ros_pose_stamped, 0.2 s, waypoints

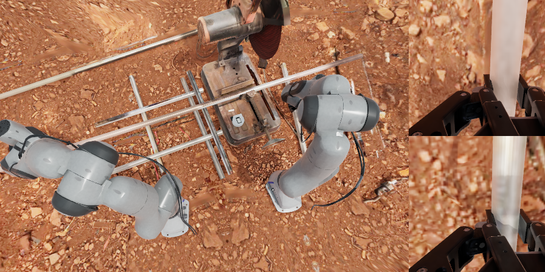R 393 -496 27, 0 0 -100, 10 99 0, 28. L 360 809 164, -1 5 -100, 99 16 0, 28. Camera -36 133 1264, 29 -6 -96, -19 -98 0
right_pose: {position: {x: 0.3931, y: -0.4961, z: 0.0270}, orientation: {x: -0.052, y: -0.999, z: 0.000, w: 0.002}}
right_gripper: {position: 0.0283}
left_pose: {position: {x: 0.3598, y: 0.8088, z: 0.1642}, orientation: {x: -0.648, y: -0.761, z: -0.016, w: 0.021}}
left_gripper: {position: 0.0284}

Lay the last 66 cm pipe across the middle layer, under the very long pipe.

right_pose: {position: {x: 0.3840, y: -0.4963, z: 0.0424}, orientation: {x: -0.044, y: -0.999, z: -0.012, w: -0.002}}
right_gripper: {position: 0.0000}
left_pose: {position: {x: 0.3599, y: 0.8088, z: 0.1640}, orientation: {x: -0.648, y: -0.761, z: -0.016, w: 0.021}}
left_gripper: {position: 0.0000}
